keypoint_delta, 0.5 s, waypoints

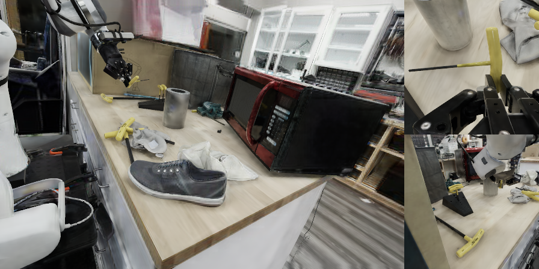R -286 172 847, 65 71 -28, -53 15 -84, 12. Camera 313, 7 38 92, 98 -19 0

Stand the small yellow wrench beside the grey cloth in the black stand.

R506524561542446538581418557
